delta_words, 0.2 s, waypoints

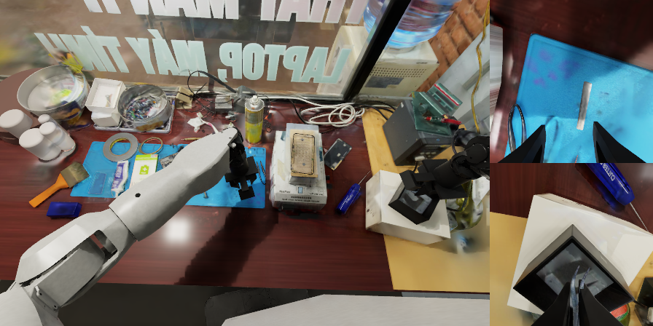R 469 615 239, -8 100 -1, -9 1 100, 7. L -2 752 324, 16 98 -14, -96 13 -26, 40. Base. Head -12 62. Camera 818, 0 88 47, 100 0 0

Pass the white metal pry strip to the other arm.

R right 15 down 15 near 3 tipaway 1 ccw 1 tipright 4 close 7 L left 13 down 12 away 14 tipaway 6 cw 5 tipleft 6 open 1 B500500500
